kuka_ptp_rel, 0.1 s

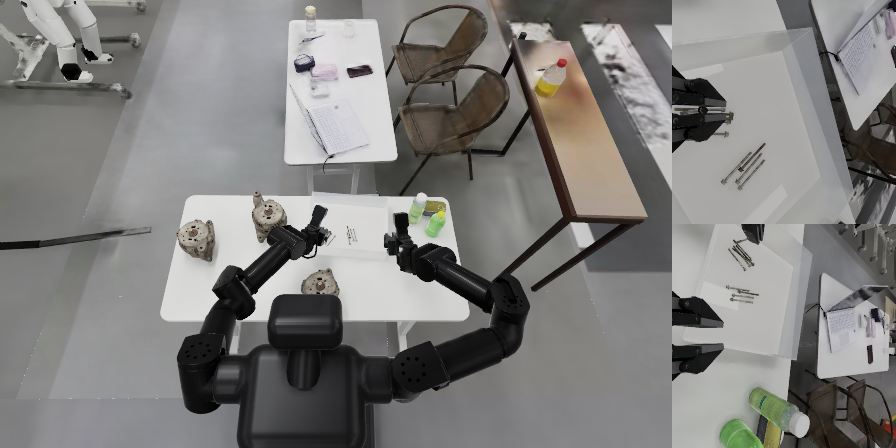R joints -87 -70 109 -112 -104 16 -34, 524 -284 213, 70 11 -71, 15 -99 0, 18. L joints -52 5 -59 -53 56 40 17, 618 -34 82, 59 -31 -75, -47 -89 0, 9. Camera -107 -46 1430, 49 -3 -87, -1 -100 3

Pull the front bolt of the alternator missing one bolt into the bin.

R: GRIP(18.5)
L: PTP_REL {A1 0.01, A2 -0.03, A3 0.03, A4 0.08, A5 0.01, A6 -0.01, A7 0.03}
L: GRIP(22.0)
